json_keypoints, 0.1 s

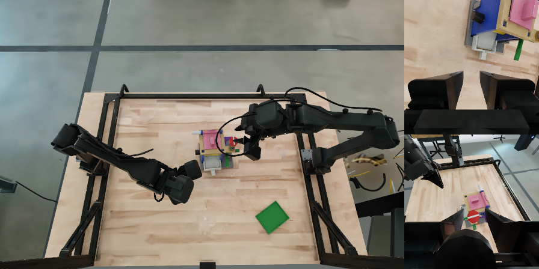R 45 -101 267, 13 70 -71, 98 -19 0, 39. L -66 82 162, 35 -42 -84, 20 -84 50, 22. Camera -302 28 1027, 42 -1 -91, 0 -100 1
{"right": {"points": [28.9, -185.1, 351.4, 15.8, -95.8, 266.8, 74.1, -107.2, 266.7]}, "left": {"points": [-107.4, 132.0, 263.1, -61.5, 64.1, 173.0, -70.0, 99.5, 151.8]}}

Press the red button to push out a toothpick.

{"done": true}
